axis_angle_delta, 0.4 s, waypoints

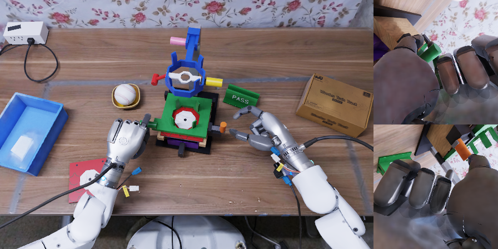R 513 -146 144, 29 85 -43, -93 36 7, 34, tips -48 -138 235, -46 -182 235, -19 -143 134, -1 -140 129, 18 -149 122. L 553 105 97, 75 -16 -64, 64 -2 77, 10, tips -54 155 222, -53 173 223, -29 149 127, -8 150 123, 8 157 114. Camera 149 -4 863, 46 -1 -89, -4 -100 -1

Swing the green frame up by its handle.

right position: -2.0 -6.4 2.6; rotation: -0.87 -0.41 -0.28 0.3; gripper: 3.6
left position: 0.0 0.0 0.0; gripper: 0.9
